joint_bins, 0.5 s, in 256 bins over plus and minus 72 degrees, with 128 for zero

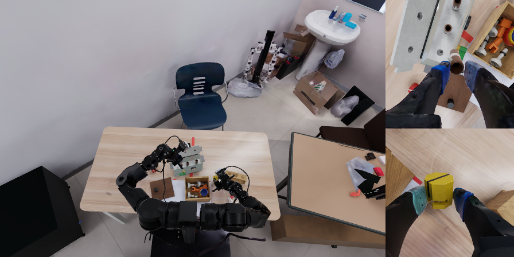R joints 14 46 -52 75 40 10 -11, 299 -142 42, 53 44 -73, 63 -78 -1, 29. L joints -63 -43 60 97 -72 -7 76, 333 79 241, 23 -34 -91, -81 -59 1, 16. Camera -161 -4 1321, 54 1 -84, 4 -100 1

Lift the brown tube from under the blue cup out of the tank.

126 107 126 75 107 139 205 0 148 129 138 160 147 156 105 0
